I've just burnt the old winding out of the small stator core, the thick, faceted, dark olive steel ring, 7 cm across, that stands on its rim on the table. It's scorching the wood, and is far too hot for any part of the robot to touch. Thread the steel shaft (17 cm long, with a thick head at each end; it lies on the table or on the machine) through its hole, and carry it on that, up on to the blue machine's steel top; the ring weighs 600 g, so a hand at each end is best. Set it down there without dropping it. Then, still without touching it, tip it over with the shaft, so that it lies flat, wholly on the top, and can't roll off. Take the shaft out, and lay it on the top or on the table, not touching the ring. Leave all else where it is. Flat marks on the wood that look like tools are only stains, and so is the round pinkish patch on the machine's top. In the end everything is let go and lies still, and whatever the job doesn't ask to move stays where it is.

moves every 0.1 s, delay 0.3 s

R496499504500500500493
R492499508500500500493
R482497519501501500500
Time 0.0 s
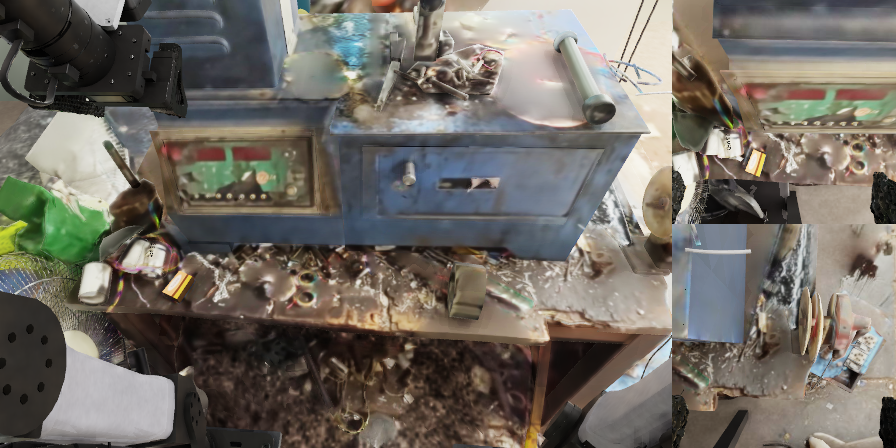C549 R602566338503588548600500494094 L445567350502588548600501494094

R474496528502502500500
R479496524502504501500
R480495524502506501500
R480494525502508501500
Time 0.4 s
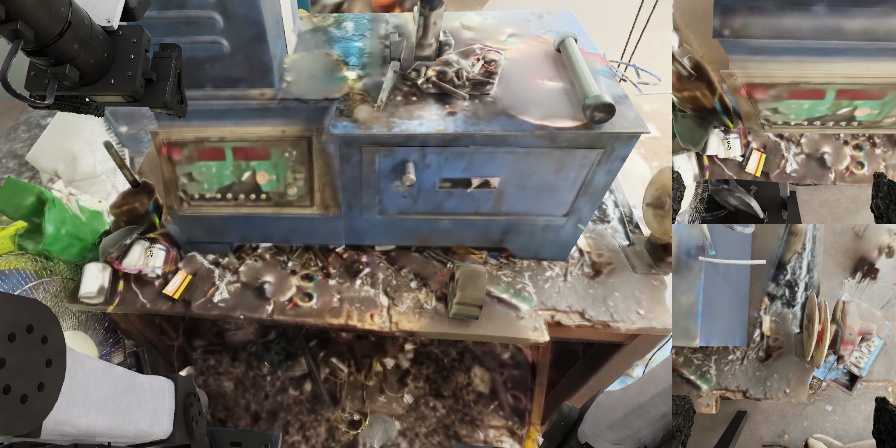C549 R597566343502588548600499498088 L445567350502588548600501494094

R477493529502507500500
R475492533503507500500
R477492534503508500500
R479492533504508500500
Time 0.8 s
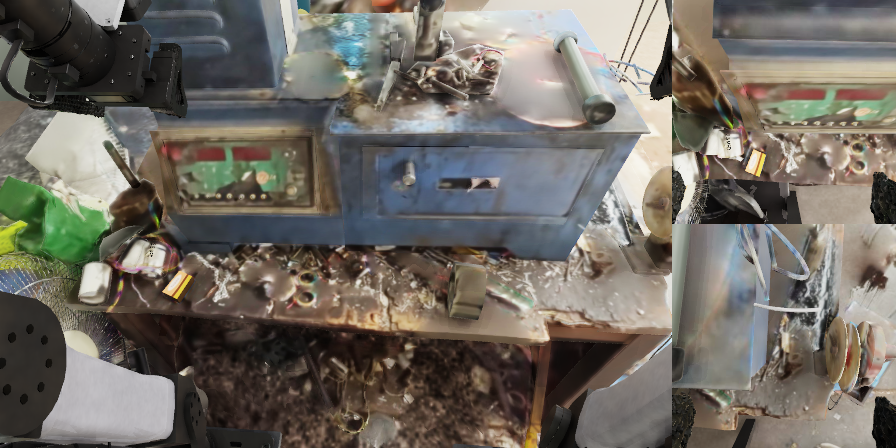C549 R588566351502587548600500497088 L445567350502588548600501494094

R481494532504508500500
R486497529504508500500
R488498527503508500500
R494497521503507500500
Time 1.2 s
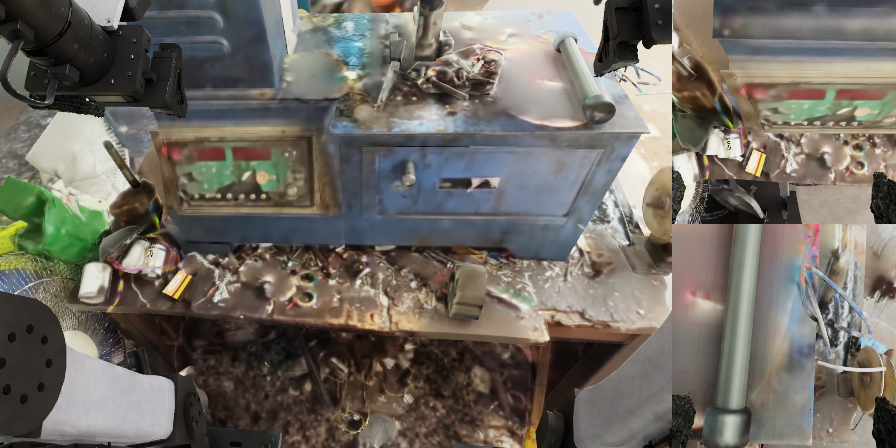C549 R579565359502587549600500496088 L445567350502588548600501494094

R497499518503506499500
R500501515504505499500
R500503515503504499500
R500506514502503500500
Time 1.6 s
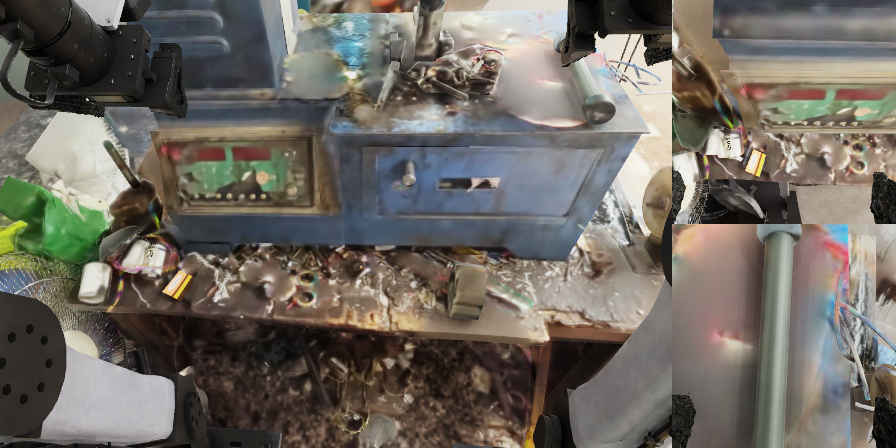C549 R574566366503587550600501493088 L445567350502588548600501494094

R499509512
R499510510
R500510509
R501511509
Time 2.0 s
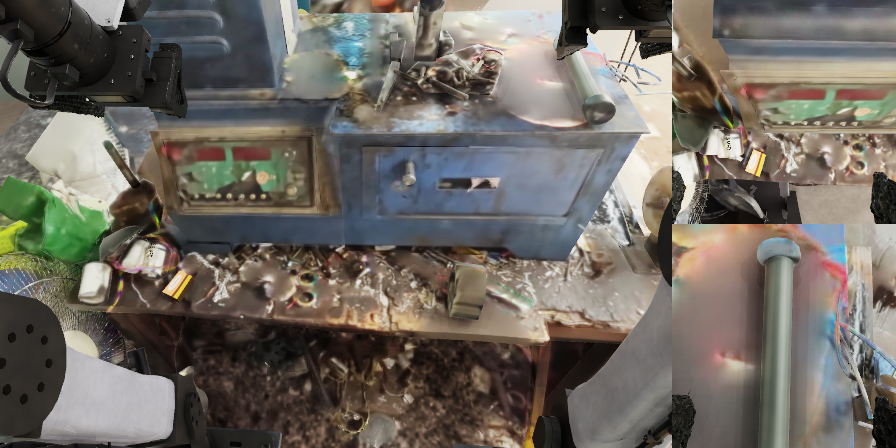C549 R574566369505585552600500491088 L445567350502588548600501494094

R501511509
R501510508
R500507506
R500505505
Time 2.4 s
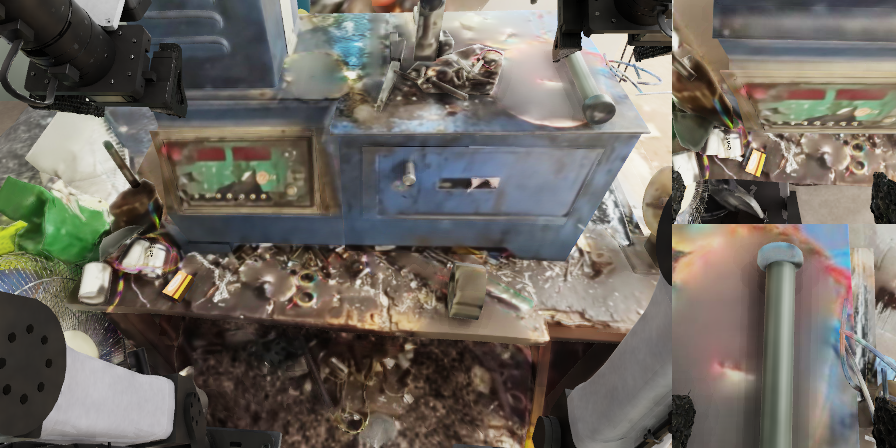C549 R574568371505585552600500491088 L445567350502588548600501494094

R500505504
R499505504
R499505504
R500505504
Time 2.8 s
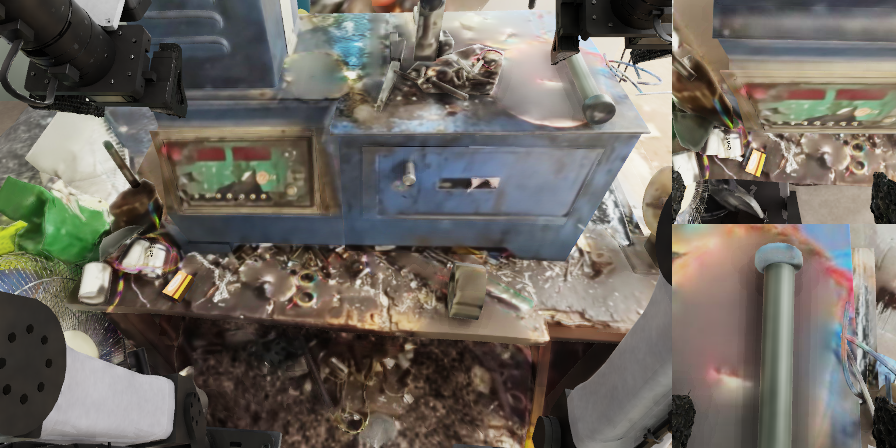C549 R574569371505585553600500491088 L445567350502588548600501494094

R500505503
R500505503
R500505503
R500505503
R500505503
R500505503
R500504503
R500503502
R500502502
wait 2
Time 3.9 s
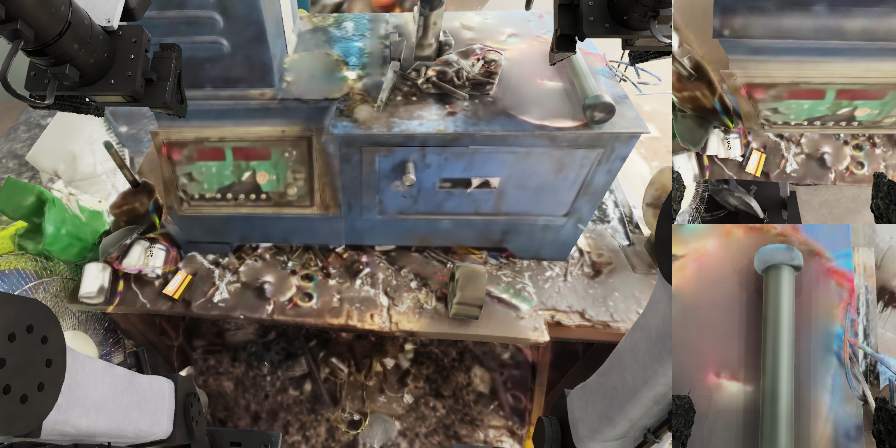C549 R574570372505585552599500490088 L445567350502588548600501494094

R499510506500500500460 L500500500500500500464
R499519512500499500460 L500500500500500500464
R499520513500499500460 L500500500500500500481
R500513512501499500460
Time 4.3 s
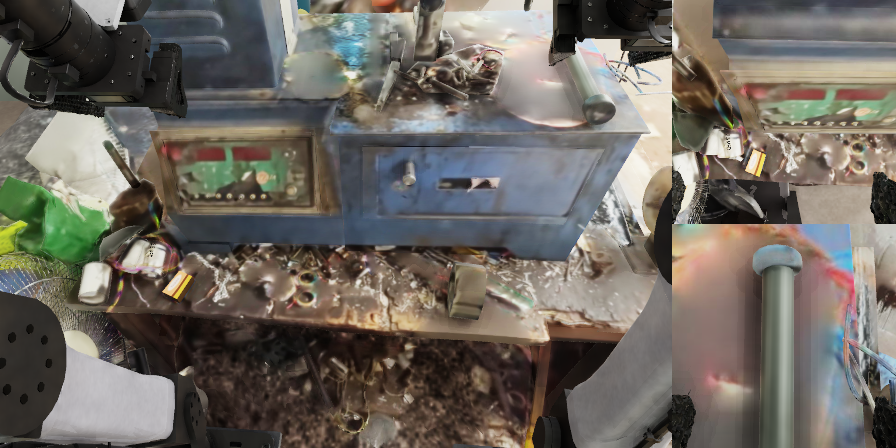C549 R574570372505585552599500489078 L445567350502588548600501494086

R500504509503500499461
R500499506503500499481
R500499504502500499482
R500499502501500500482
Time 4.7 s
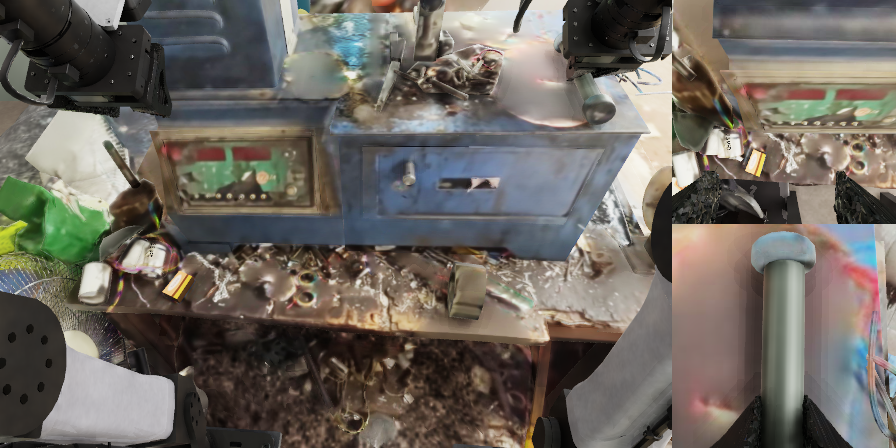C549 R573576375505586550599500490019 L445567350502588548600501494059

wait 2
R500496500
R499493499
R499485494500501501490
R499478488499502501490
R502471481501507501490 L504503499501502500500
R504465475503511501490 L508505498502505501500
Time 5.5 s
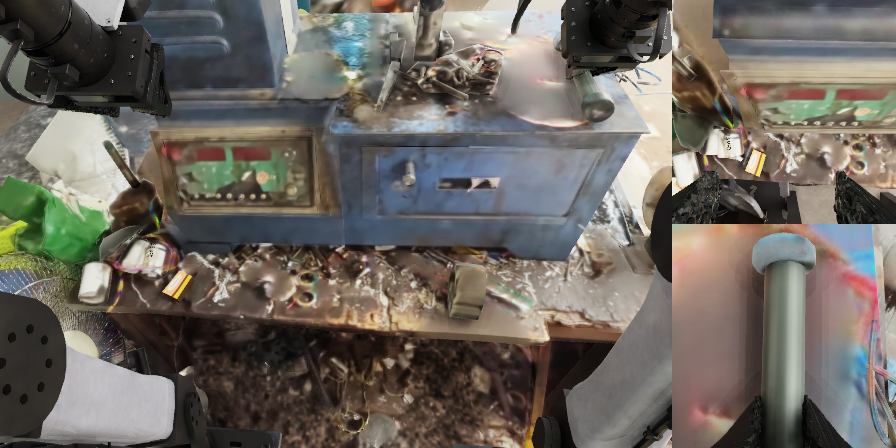C549 R574576376505586551599500490019 L445567350502588548600501494059

R508465467506518501490 L519511495504511501500
R510461460509523501490 L528511493509517502500
R511460452510526501490 L534511491512522502500
R511464449509527501490 L537511493514524502500
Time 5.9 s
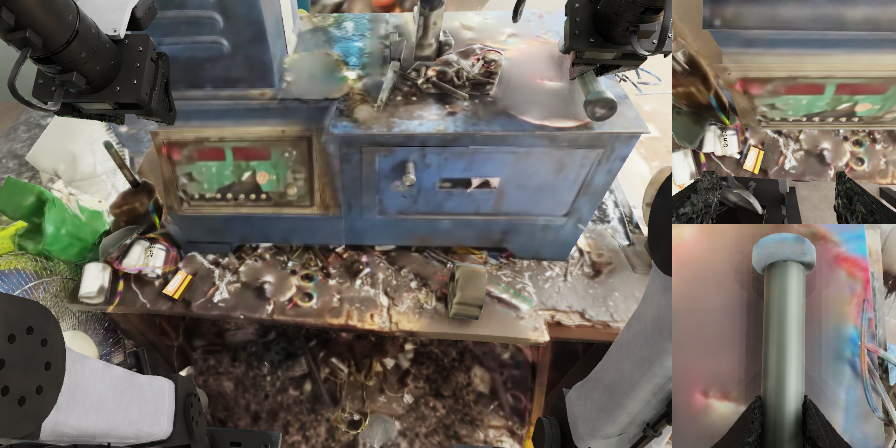C549 R574575373507588547598502482019 L447571350504589546600501490059

R510473460507521500490 L529504499513519501500
R511479463506521501490 L531505501513519500500
R512481462506523501490 L534507501513521500500
R511481466506519500490 L530506499511518499500
